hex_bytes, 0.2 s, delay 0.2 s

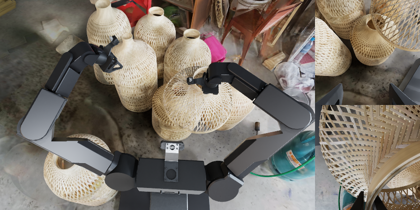R 238 756 519, 1 99 14, 10 -14 99, 9. L -176 642 594, 53 75 40, 56 4 -83, 49. Camera 1683, 0 86 51, 100 0 0

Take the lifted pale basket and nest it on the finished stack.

9657767EA82881078FFFF9008AF8E378180A8D1809
